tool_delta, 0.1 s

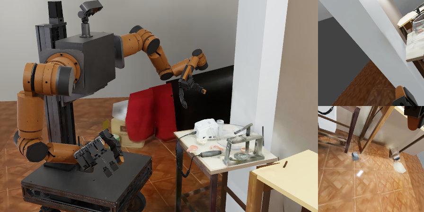R -172 715 1268, 75 61 -25, 32 -2 95, 81, tips -95 -67 155, -124 -149 153, -101 -171 151, -37 -90 43, -19 -109 35. L 265 727 2232, 86 37 -34, -37 -1 -93, 151, tips -94 46 167, -183 208 115, -159 231 111, -37 91 42, -19 109 35. Camera 864, 0 34 94, 100 0 0

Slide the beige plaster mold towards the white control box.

R500504504499501500499i501501500m501501500r500500499l500500499 Li500500500m500500500r500500500l500500500
